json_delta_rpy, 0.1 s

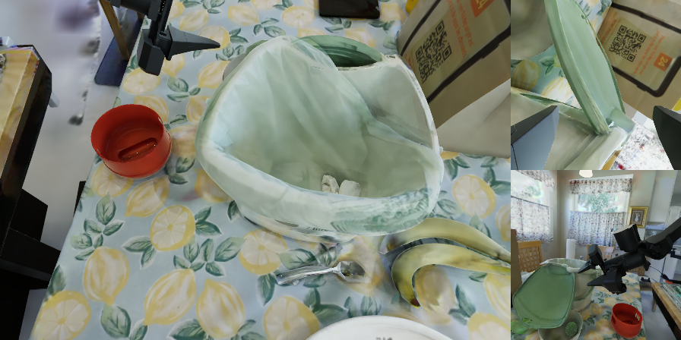R 505 129 230, 87 4 -50, 45 39 81, 64. Camera 519 -253 532, 4 45 -89, 100 -8 1

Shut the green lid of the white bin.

{"arm": {"position": {"x": -0.2, "y": 10.2, "z": -19.3}, "rotation": {"roll": -3.7, "pitch": -1.8, "yaw": 2.0}, "grip": 0.71}}
